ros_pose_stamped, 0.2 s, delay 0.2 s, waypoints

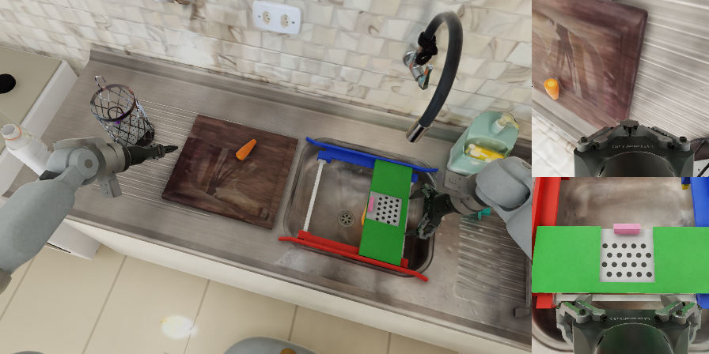R 557 -184 122, 1 31 -95, 100 -1 0, 102. L 572 479 153, 64 -38 -67, -6 85 -53, 0. Camera 173 102 1025, 40 11 -91, 27 -96 0
right_pose: {position: {x: 0.5567, y: -0.1843, z: 0.1219}, orientation: {x: -0.701, y: -0.696, z: -0.112, w: 0.109}}
right_gripper: {position: 0.1017}
left_pose: {position: {x: 0.5719, y: 0.4791, z: 0.1530}, orientation: {x: -0.121, y: 0.906, z: -0.250, w: 0.320}}
left_gripper: {position: 0.0000}

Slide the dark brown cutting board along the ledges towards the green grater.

right_pose: {position: {x: 0.5563, y: -0.1839, z: 0.1220}, orientation: {x: -0.701, y: -0.694, z: -0.114, w: 0.115}}
right_gripper: {position: 0.1018}
left_pose: {position: {x: 0.5721, y: 0.4801, z: 0.1512}, orientation: {x: -0.121, y: 0.907, z: -0.249, w: 0.317}}
